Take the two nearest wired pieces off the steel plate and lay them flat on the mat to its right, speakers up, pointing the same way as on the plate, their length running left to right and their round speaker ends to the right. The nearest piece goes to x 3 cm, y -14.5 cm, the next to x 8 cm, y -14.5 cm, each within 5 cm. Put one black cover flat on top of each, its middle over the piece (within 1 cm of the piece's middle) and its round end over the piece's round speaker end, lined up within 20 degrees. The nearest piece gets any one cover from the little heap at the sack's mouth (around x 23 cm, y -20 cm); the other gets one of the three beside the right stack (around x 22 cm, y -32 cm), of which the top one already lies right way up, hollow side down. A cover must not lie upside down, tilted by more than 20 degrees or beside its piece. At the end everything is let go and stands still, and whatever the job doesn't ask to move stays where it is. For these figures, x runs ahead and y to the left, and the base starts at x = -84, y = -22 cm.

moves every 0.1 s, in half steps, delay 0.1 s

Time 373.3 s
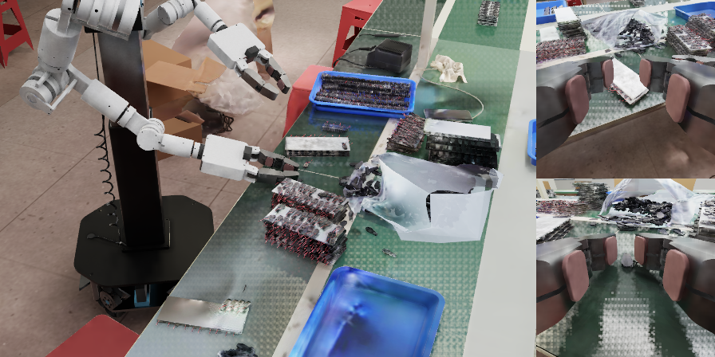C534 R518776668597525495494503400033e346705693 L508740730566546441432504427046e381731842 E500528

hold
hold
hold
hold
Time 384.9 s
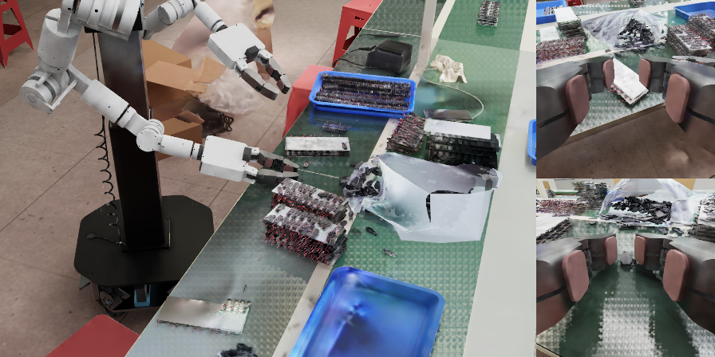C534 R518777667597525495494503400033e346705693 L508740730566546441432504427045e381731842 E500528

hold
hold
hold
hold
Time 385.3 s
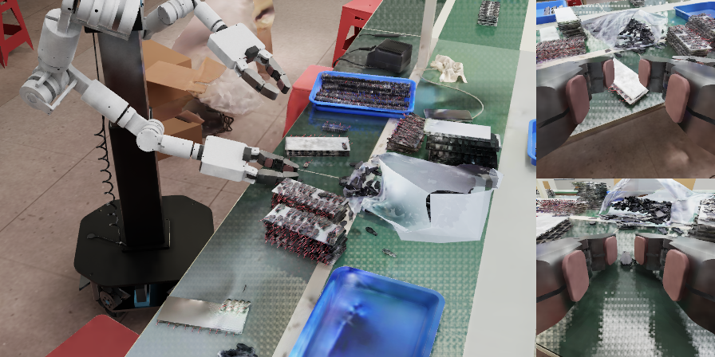C534 R518777667597525495494503400033e346705693 L508740730566546441432504427045e381731842 E500528

hold
hold
hold
hold
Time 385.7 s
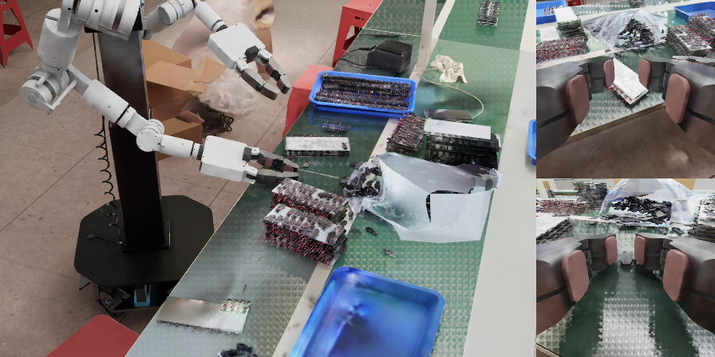C534 R518777667597525495494503400033e346705693 L508740730566546441432504427045e381731842 E500528

hold
hold
hold
hold
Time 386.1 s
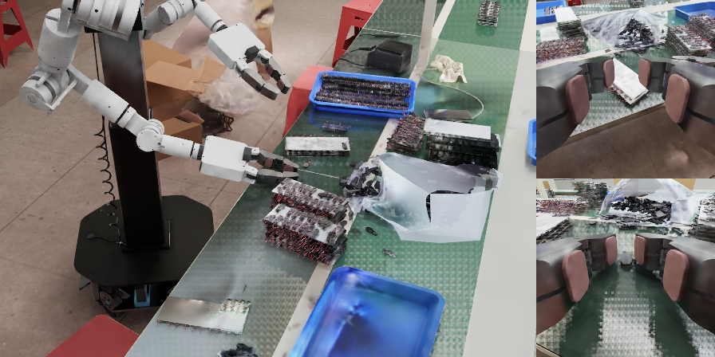C534 R518777667597525495494503400033e346705693 L508740730566546441432504427045e381731842 E500528

hold
hold
hold
hold
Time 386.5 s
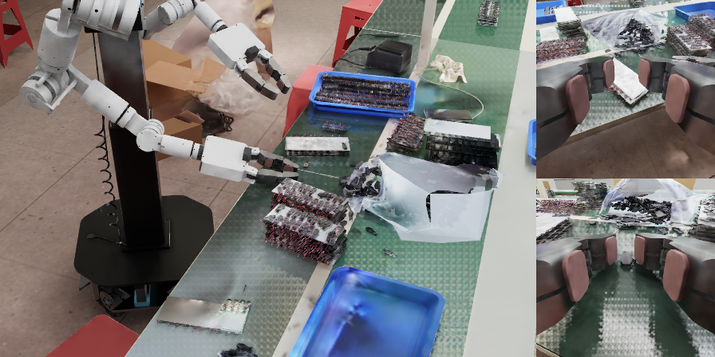C534 R518777667597525495494503400033e346705693 L508740730566546441432504427046e381731842 E500528

hold
hold
hold
hold
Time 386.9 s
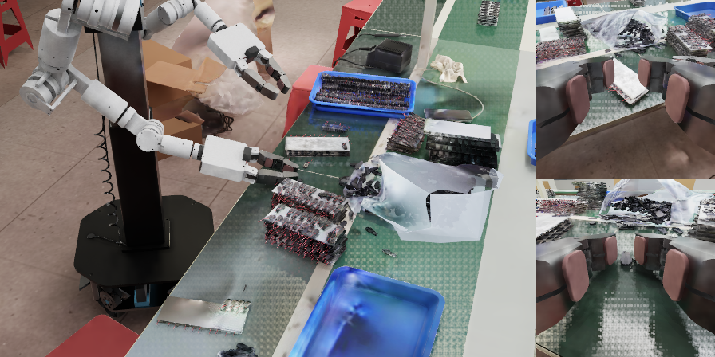C534 R518777667597525495494503400033e346705693 L508740730566546441432504427046e381731842 E500528

hold
hold
hold
hold
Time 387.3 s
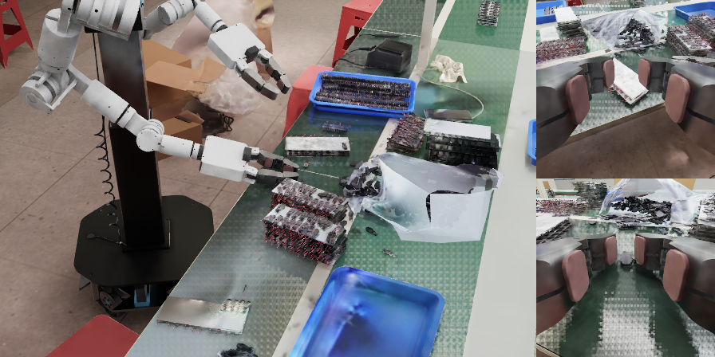C534 R518777667597525495494503400033e346705693 L508740730566546441432504427046e381731842 E500528

hold
hold
hold
hold
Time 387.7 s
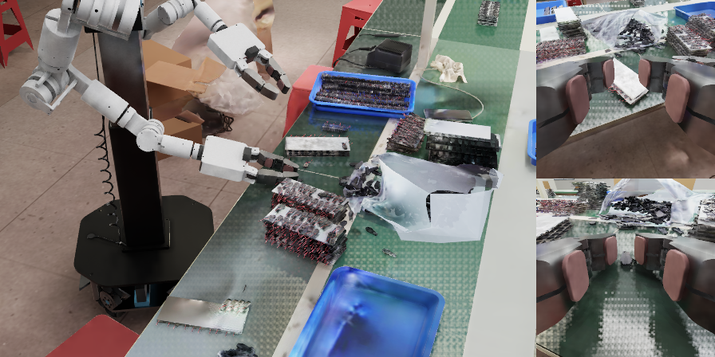C534 R518777667597525495494503400033e346705693 L508740730566546441432504427046e381731842 E500528

hold
hold
hold
hold
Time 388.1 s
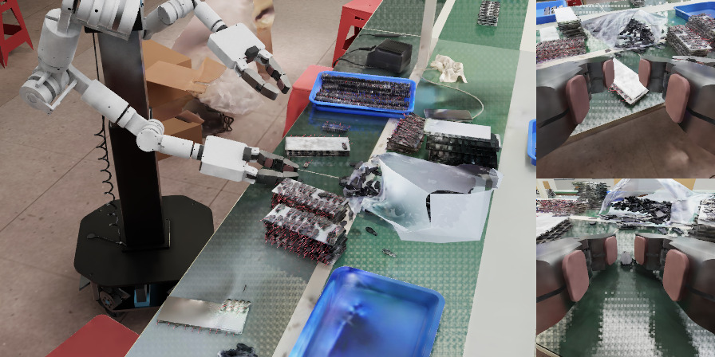C534 R518777667597525495494503400033e346705693 L508740730566546441432504427047e381731842 E500528

hold
hold
hold
hold
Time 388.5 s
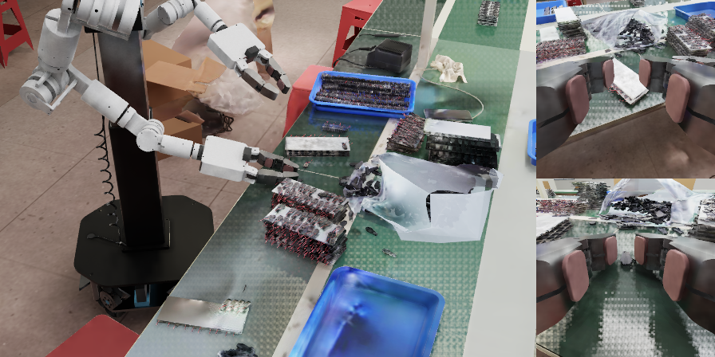C534 R518777667597525495494503400033e346705693 L508740730566546441432504427047e381731842 E500528

hold
hold
hold
hold
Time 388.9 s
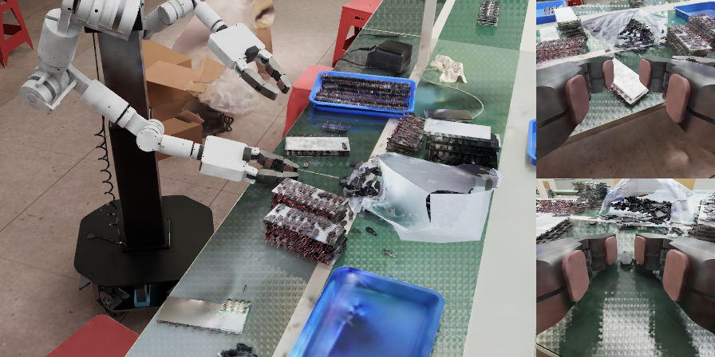C534 R518777667597525495494503400033e346705693 L508740730566546441432504427047e381731842 E500528

hold
hold
hold
hold
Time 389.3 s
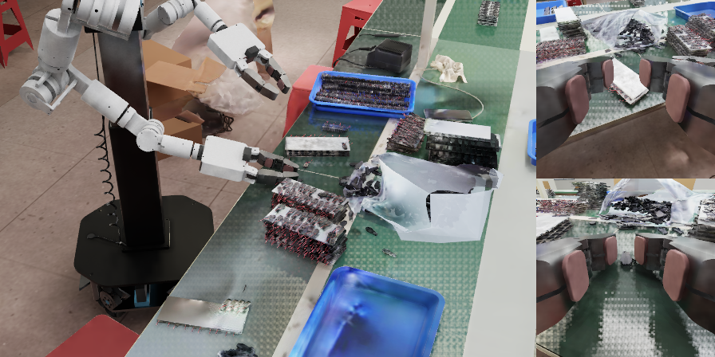C534 R518777667597525495494503400033e346705693 L508740730566546441432504427047e381731842 E500528

hold
hold
hold
hold
